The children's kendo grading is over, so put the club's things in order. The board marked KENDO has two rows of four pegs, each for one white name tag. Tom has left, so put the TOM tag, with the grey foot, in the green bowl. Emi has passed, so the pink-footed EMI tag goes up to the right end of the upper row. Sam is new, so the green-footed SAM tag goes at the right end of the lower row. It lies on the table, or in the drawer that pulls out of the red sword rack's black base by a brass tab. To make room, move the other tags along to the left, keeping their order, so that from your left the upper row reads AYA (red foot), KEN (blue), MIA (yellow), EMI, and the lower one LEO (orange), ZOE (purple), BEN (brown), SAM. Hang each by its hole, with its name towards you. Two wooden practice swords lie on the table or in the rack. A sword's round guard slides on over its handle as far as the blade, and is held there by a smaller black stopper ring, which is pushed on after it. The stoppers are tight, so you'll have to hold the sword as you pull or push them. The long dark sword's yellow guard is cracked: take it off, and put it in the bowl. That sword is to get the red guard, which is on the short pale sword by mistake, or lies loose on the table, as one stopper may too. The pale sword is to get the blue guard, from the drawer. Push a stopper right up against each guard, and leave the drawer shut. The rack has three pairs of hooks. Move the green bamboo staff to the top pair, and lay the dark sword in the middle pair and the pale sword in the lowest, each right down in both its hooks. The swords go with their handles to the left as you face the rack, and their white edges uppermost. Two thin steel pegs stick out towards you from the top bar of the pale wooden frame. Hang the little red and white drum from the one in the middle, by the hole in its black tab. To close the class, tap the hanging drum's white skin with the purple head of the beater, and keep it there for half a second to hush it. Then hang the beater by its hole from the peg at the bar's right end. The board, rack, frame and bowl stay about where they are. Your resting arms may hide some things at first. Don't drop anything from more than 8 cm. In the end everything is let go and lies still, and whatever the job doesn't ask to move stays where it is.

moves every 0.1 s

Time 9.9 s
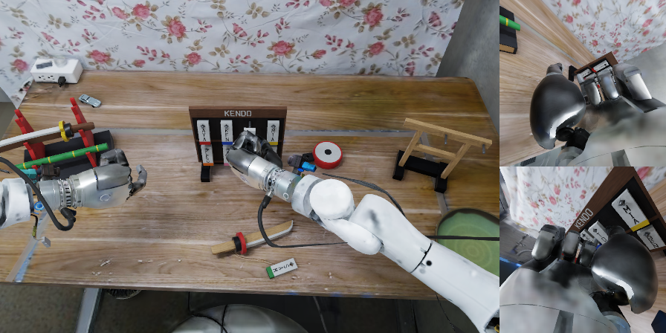C555 R500670387498537593600499503024e601640274 L432670368500537593600500500039e371625240

R501497493
R500498495
R500499498
hold
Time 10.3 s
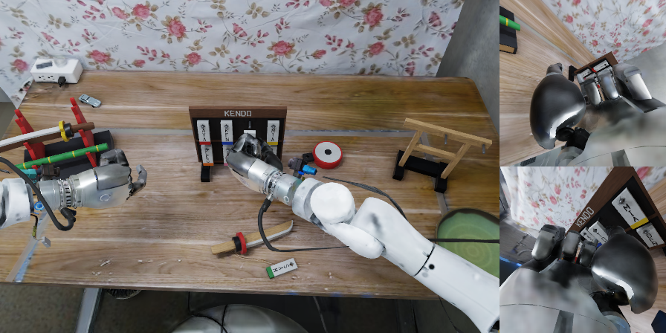C555 R500669385498537593600499503024e602639273 L432670368500537593600500500039e371625241

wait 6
R513502494497505503490 L513500503
R525505488495510506490 L527500506
R531508484495512507490 L537498506
R531511482495511507490 L538497507
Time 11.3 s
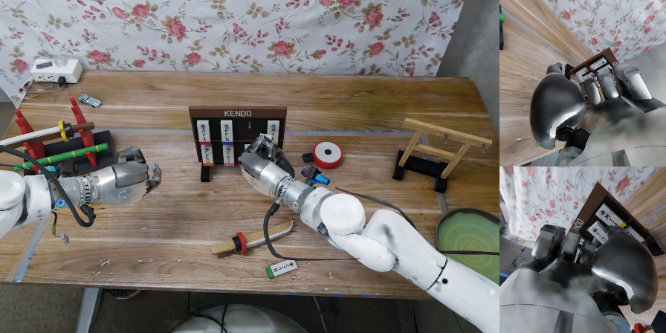C555 R510670382507542590599508489024e606638266 L441670370499538593600501501039e372627245

R531511481495511507490 L537497507500500499500
R532511482495512507490 L537497508
R531510482494512507490 L538497507
R531510482494511507490 L538497508501500500500
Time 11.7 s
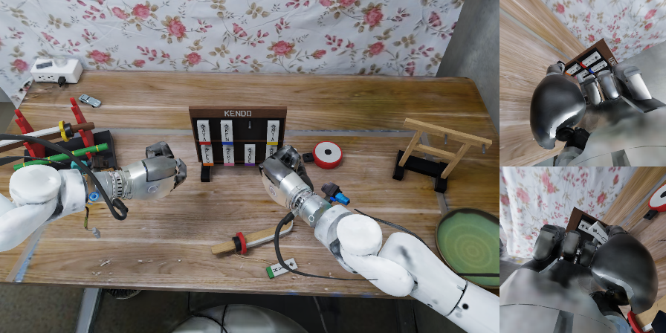C555 R522673376517550585595516472024e610636258 L454670373498538593600501502039e376633253

R531509482495511507490 L538497508
R531510482495512506490 L540496507
R531511481494512507490 L539496507
R530510482494511507490 L539497507
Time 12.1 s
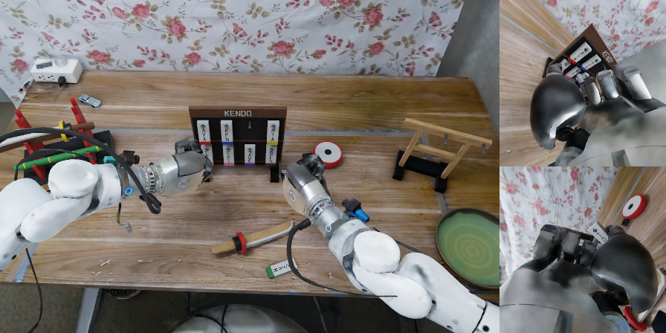C555 R533675371524557578587522457024e614632251 L466670376498538593600501502039e382638261

R531510483495511507490 L539497507501500499500
R531509482495512507490 L539497507e519509524
R532510482494512507490 L539498506e520507524
R531510482494511506490e503494477 L537499507
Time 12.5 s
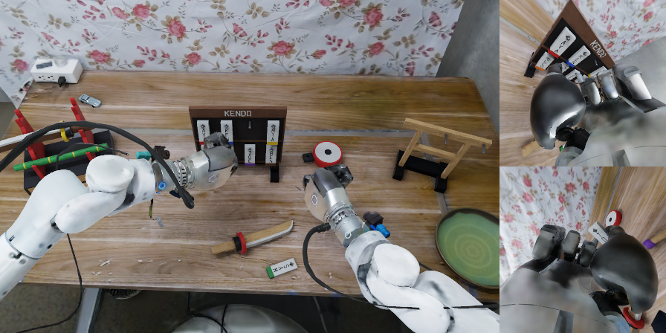C555 R546678365530566569576527441024e617626245 L480669379498537593600501502039e389643270

R532509484495511506490e500498475 L537499507500500499500
R533510483494513508490 L537499507
R534510485494513507490 L538499506
R533509486495512507490 L538499506
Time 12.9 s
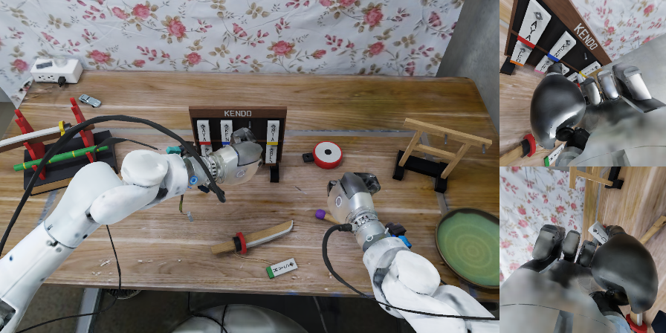C555 R559681360534574558562529427024e618624237 L494669382497537593600500503039e399646278

R533508487495512507490e496502475 L538499506499500500500
R535509487495512507490e495505474 L537499507
R536509488495513507490 L538498507
R537508490495513507490 L538499507500500499500
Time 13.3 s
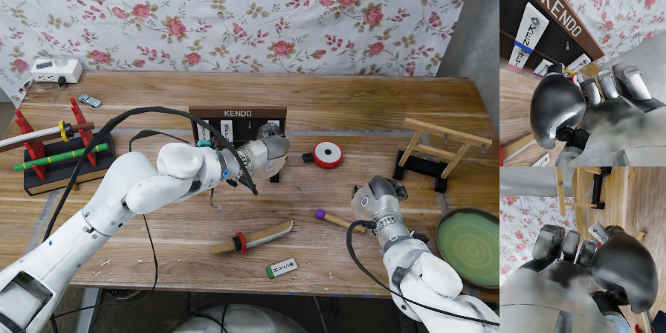C555 R573685355535582546544529415024e617624228 L509669386497537593600500503039e411648286

R537508491495512507490 L524500503e514498512
R538507493495512507490 L510501500e503497506
R538508493495513507490
R538507494495513506490 L497503501
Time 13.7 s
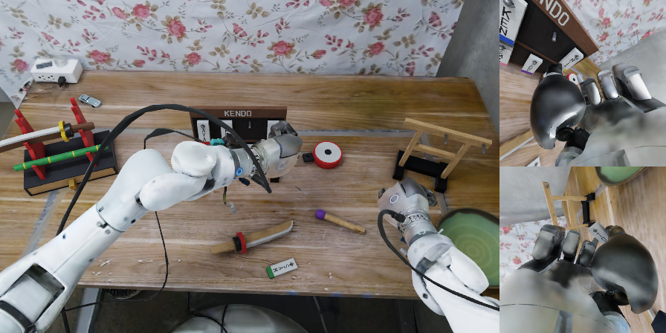C555 R585687352533588535528526408024e616624224 L514668386498537593600499503039e414648288

R538506494495513506490 L498502501
R538506495495512507490 L499502501
R538506495496512507490 L499502500
R539506495496513506490
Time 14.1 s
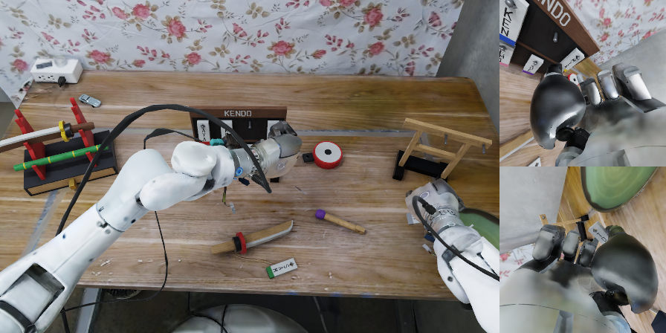C555 R599690350528593523510521403024e615625222 L513669386497537593600500503039e414647288

R539506495495513507490
R538505496495513507490
R539503497496513506490
R538504496496512506490
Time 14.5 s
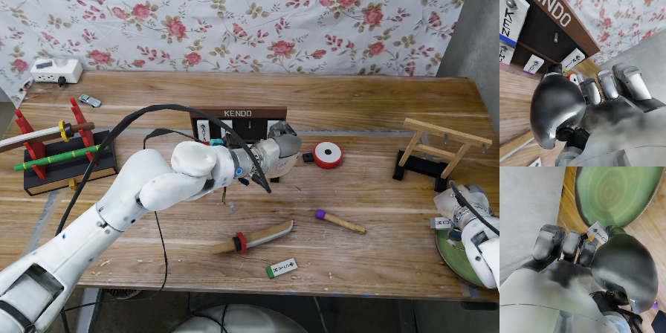C555 R613693348522597511491513401024e615626223 L513669386497537593600500503039e414647288

R539505496496512507490
R539505496496513507490
R538506496496513506490
R535507497496512506490
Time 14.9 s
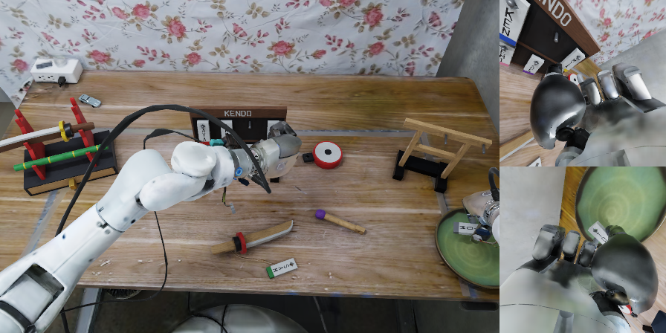C555 R629697345512599500472503404024e615627225 L513669386497537593600500503039e414648288

R523504499498507504490
R515508501499504502490
R508514500
R507518499499503501490
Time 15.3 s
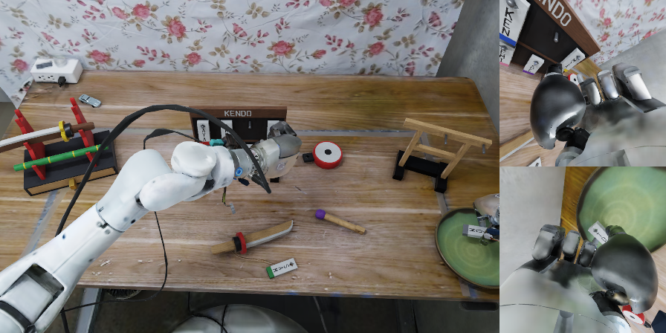C555 R634700345509600497466500406024e615628228 L513669386497537593600500503039e414648288

R505513499
R502510500
R501509500
R500511499
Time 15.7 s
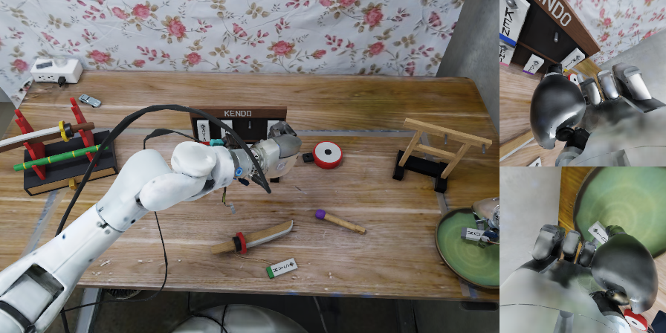C555 R635704345508600497465500406024e615629229 L513669386497537593600500503039e414648288

R501510499
R501510500
R501509500
R501508499
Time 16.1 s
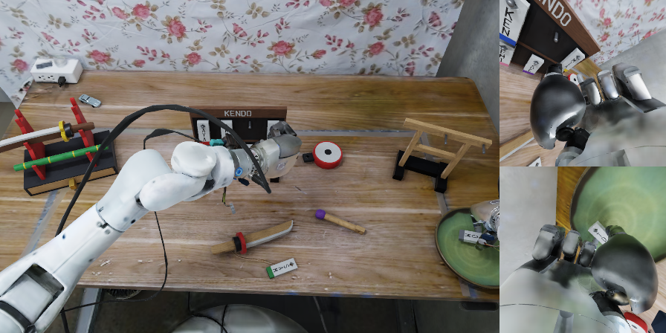C555 R635707345508600497465500406024e614630229 L513669386497537593600500503039e414648288

R500505499
R501503500
R501501500
hold
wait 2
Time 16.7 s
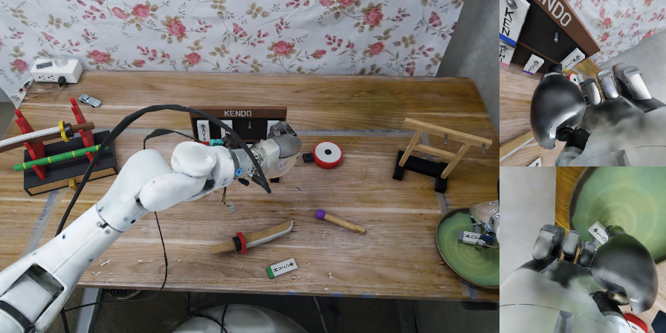C555 R635708345508600497465500406024e614630229 L513669386497537593600500503039e414648288

R500501500500500500520
R500501500500500500520 L501500500
R500501500500500500513
hold
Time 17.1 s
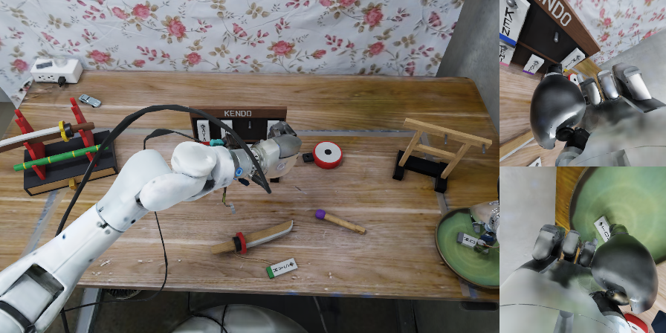C555 R635708345508600497465500406038e614630229 L513669386497537593600500503039e414648288

R500490500
R500482500
R500478501
R500482501
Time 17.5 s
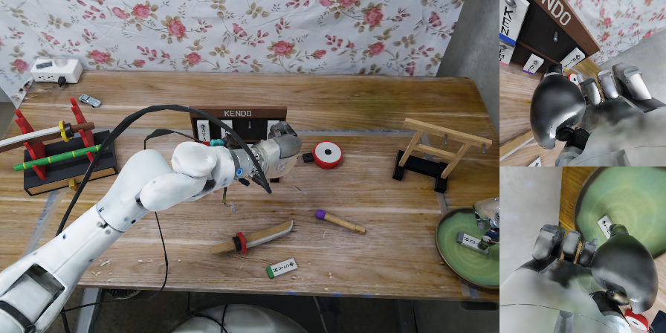C555 R635702345508600497464500407038e615629228 L513669386497537593600500503039e414648288

R499490501
R499491501
R499491500
R500490501
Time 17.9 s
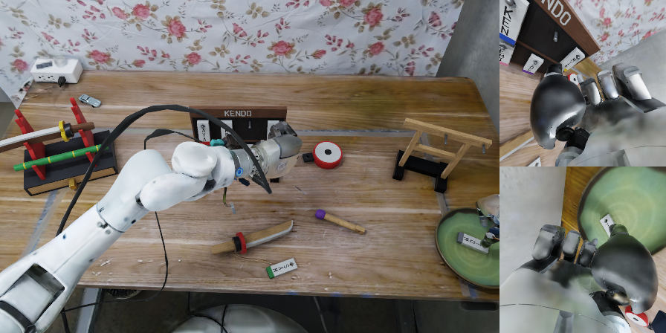C555 R635700345508600497464500407038e615628228 L513669386497537593600500503039e414648288

R500491501
R499491500
R499490500
R499493501
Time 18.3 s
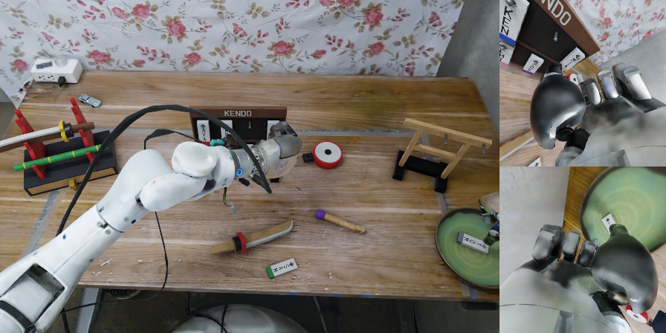C555 R635696345508600497464500407038e615627228 L513669386497537593600500503039e414648288

R499496501
R499498500
R499498501
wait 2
L500500509501500500500
L500501517502501501500
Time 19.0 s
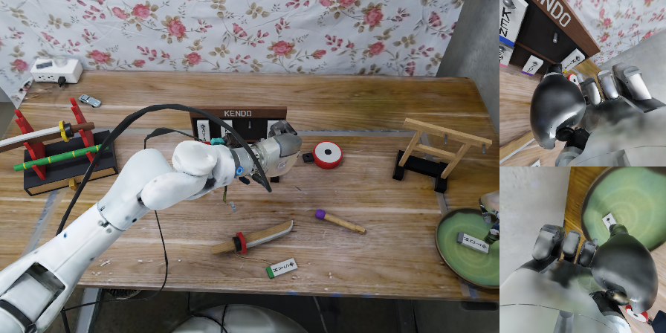C555 R635696345508600497465500406038e616627228 L513669388497537593600500503039e414647289

L499501520
L500501520501502501500
L500500513
L499500505
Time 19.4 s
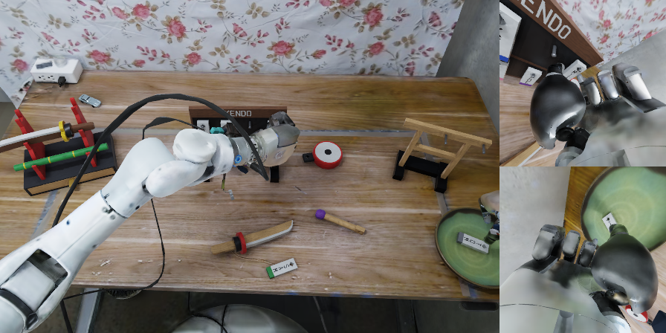C555 R635696345508600497465500406038e616627228 L513670394498535593600501502039e414644292

hold
L501500499500500500471
L501500499500500500471
L501500499500500500489
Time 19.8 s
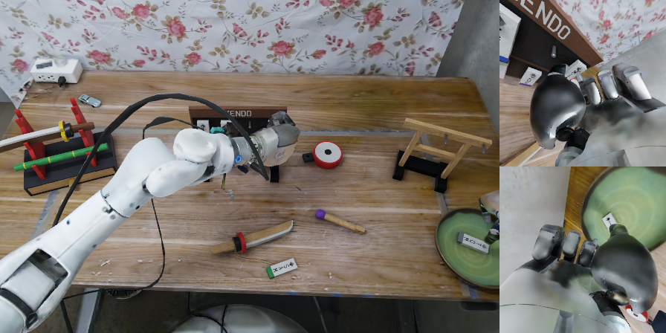C555 R635696345508600497465500406038e616627228 L513670394498535594600501502023e414644293

L501500499500501500489
L501500499500501500489
L500499496
L499499494
L499499491
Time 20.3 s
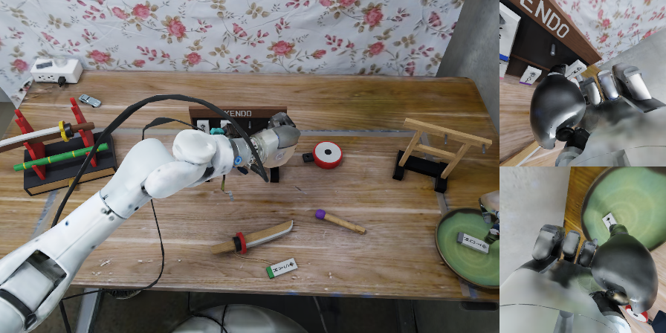C555 R635696345508600497465500406038e616627228 L513669393499535594600501501023e414644292

L499499490
L499499490
L498498491
L497498493
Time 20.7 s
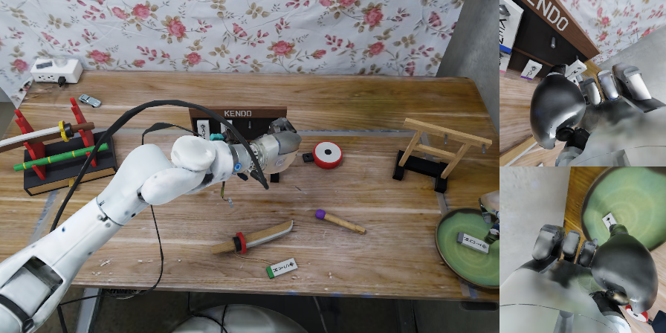C555 R635696345508600497465500406038e616627228 L513669389499535594600501500023e413646290

L496498495
L496499494
L497499493
L497499496
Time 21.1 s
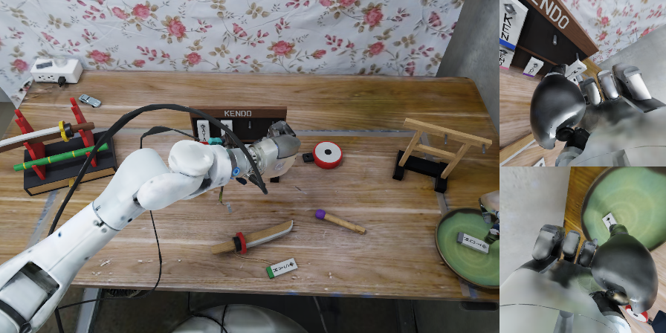C555 R635696345508600497465500406038e616627228 L513668386499535594600501500023e412646289

L498499500
L497499502
L498500502
L498500502
L498500502
L498500501
L498500501
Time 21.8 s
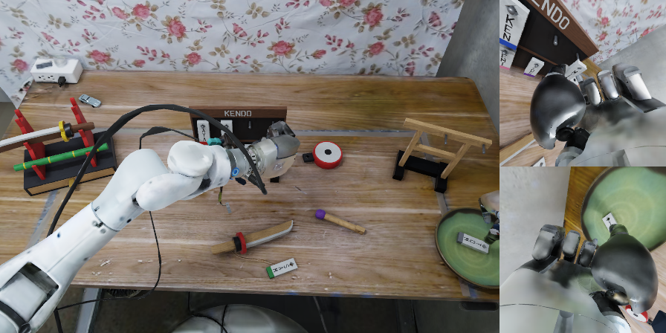C555 R635696345508600497465500406038e616627228 L512668386499535594600501501023e411646289

hold
hold
hold
L490500500500499499490
L483500501
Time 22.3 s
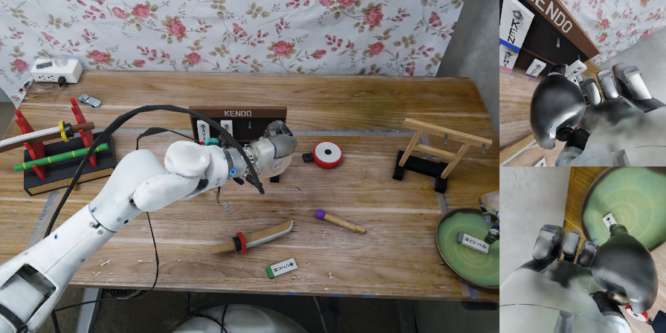C555 R635696345508600497465500406038e616627228 L510668387499535594600500501023e410646288

L480501501499500500490
L488500500
L490499500
L491500499
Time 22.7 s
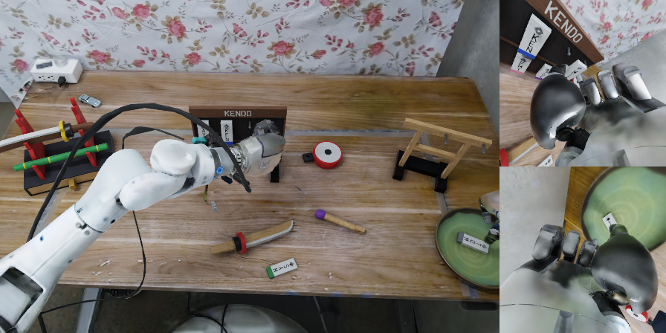C555 R635696345508600497465500406038e616627228 L505668387499536593600500501023e407646286

L491501499499500499490
L492500500
L493500500
L493500500
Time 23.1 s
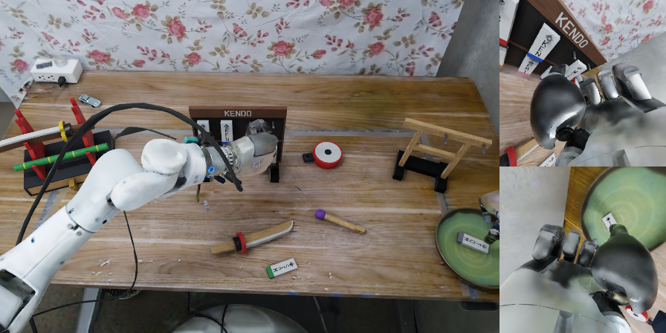C555 R635696345508600497465500406038e616627228 L501668387498537593600500502023e404645285

L493500499
L495499499
L498499499
hold
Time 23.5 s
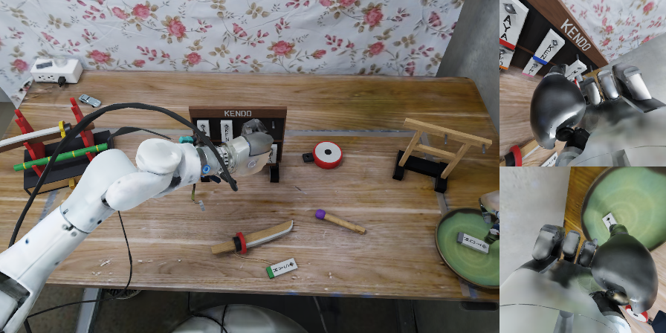C555 R635696345508600497465500406038e616627228 L500668387498537593600500502023e403645284

L502500498
L502500498
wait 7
L500500502
L500501504500500499490
L499502506
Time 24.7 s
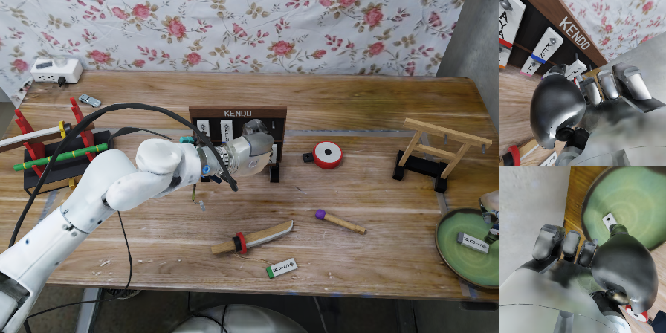C555 R635696345508600497465500406038e616627228 L500668387499537593600499501023e403645284

L498502507500500499490
L499501507
L498500508
L499500508
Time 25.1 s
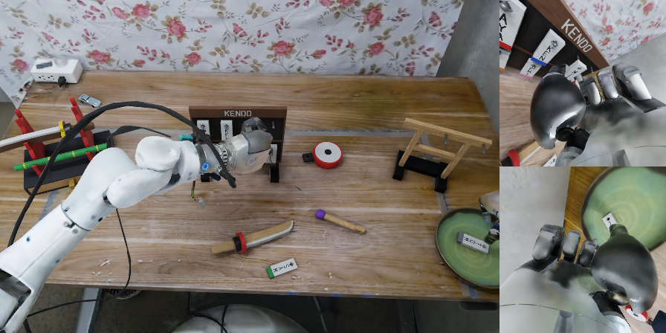C555 R635696345508600497465500406038e616627228 L500669389500537593600498501023e403645285

L499500507
L499500507
L499499507
L499500506
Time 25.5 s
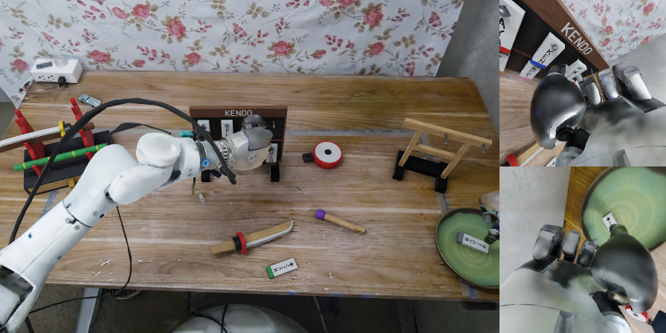C555 R635696345508600497465500406038e616627228 L500669391500537593600497501023e403644286

L499500504
hold
hold
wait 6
L500501502
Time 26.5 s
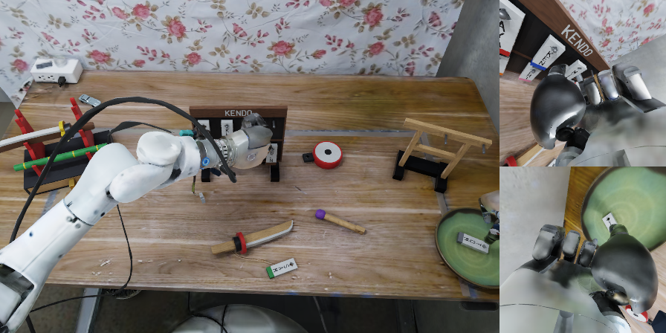C555 R635696345508600497465500406038e616627228 L500669392500537593600498501023e404644286

L500501505
L500500507
L500500508
L500500505
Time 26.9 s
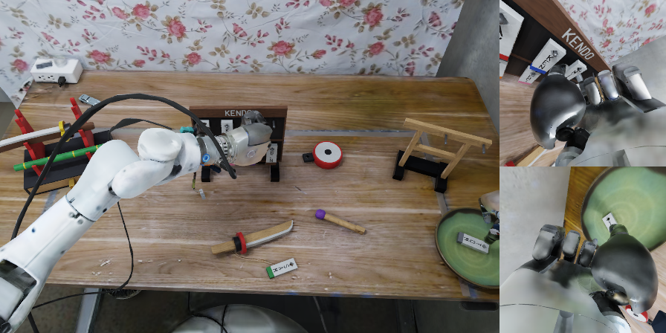C555 R635696345508600497465500406038e616627228 L499670394500537593600498501023e404643287

hold
hold
hold
L500500500500500499518
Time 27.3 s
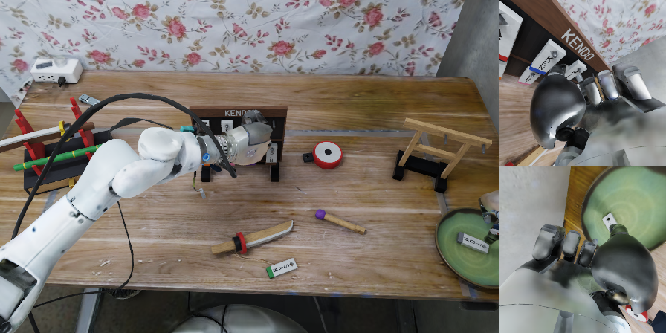C555 R635696345508600497465500406038e616627228 L500669395500537593600498501023e405643288

L500500500500500500518
L499501499500500500512
hold
hold
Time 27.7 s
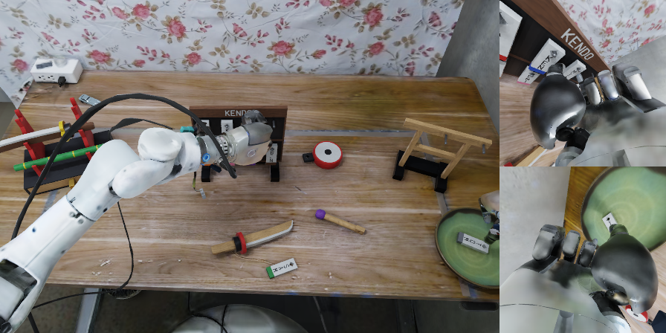C555 R635696345508600497465500406038e616627228 L500669394500537593600497501034e404643287

hold
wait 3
L500498487
L500497474
L496506471
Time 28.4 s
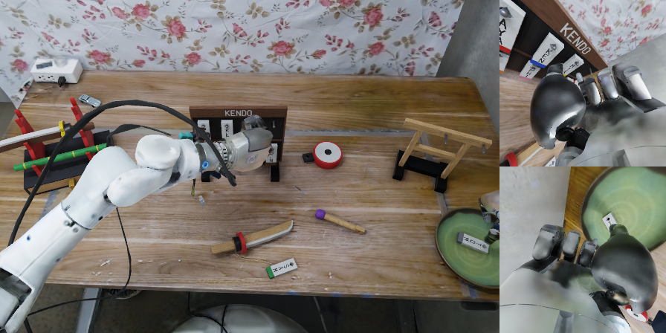C555 R635696345508600497465500406038e616627228 L500668389500536593600497501034e402645284

L490516476
L483527489
L480533498499499502500
L480534502
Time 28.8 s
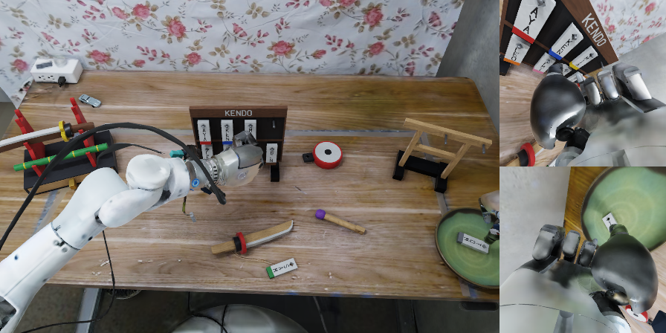C555 R635696345508600497465500406038e616627228 L494677385500536593600498501034e398646278

L484530500
L488524500
L492516500e495497499
L494514500e496496500
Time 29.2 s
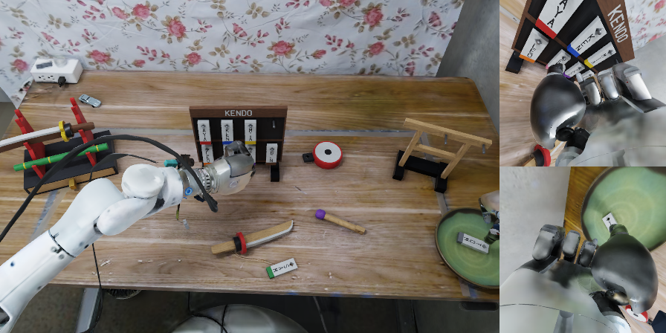C555 R635696345508600497465500406038e616627228 L490684385500536593600498501034e396646275

L494512501499501501500
L493512501
L494509502
L495508501
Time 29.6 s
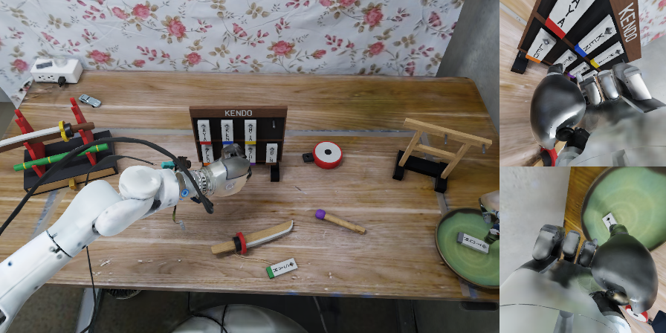C555 R635696345508600497465500406038e616627228 L488687386500537593600499501034e395645275

L495509500
L496510500
L496510500
L497507499
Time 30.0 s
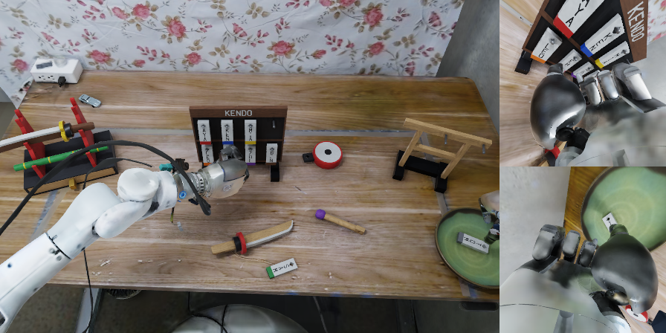C555 R635696345508600497465500406038e616627228 L487690386500537593600499501034e395645274

L499504499
L500502499
L500502499
L500502499
L500502499
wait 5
L500502509501500501500
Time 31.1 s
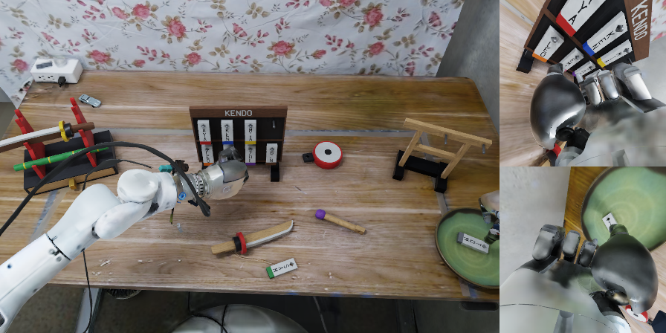C555 R635696345508600497465500406038e616627228 L486691386500537593600499501034e395645275

L500503517
L501502522501499501500
L503500523
L503498514
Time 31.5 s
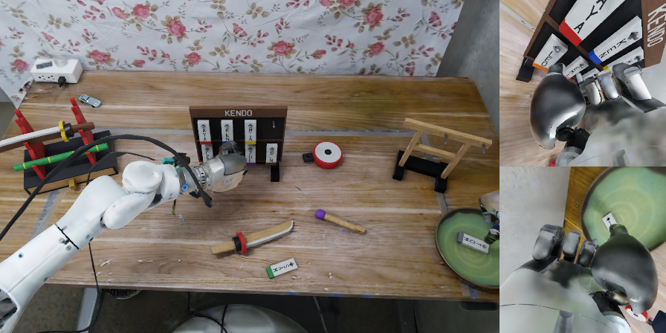C555 R635696345508600497465500406038e616627228 L486693393498537593600501501034e398645278

L503497506
L502497502
L502498501501500500472
L501497502501500500472
